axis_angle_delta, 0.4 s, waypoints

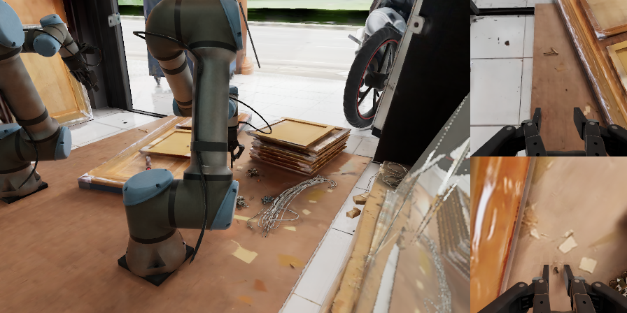R 549 -211 16, 0 0 -100, 52 -85 0, 24. L 434 436 282, 43 0 -90, 0 -100 0, 49. Camera -442 -845 575, 78 47 -41, 52 -85 0

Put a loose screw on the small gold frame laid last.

right position: 0.0 0.0 -0.3; rotation: -0.50 0.87 0.00 0.3; gripper: 0.0
left position: 0.0 0.0 0.0; rotation: 0.69 -0.52 -0.51 0.1; gripper: 5.0
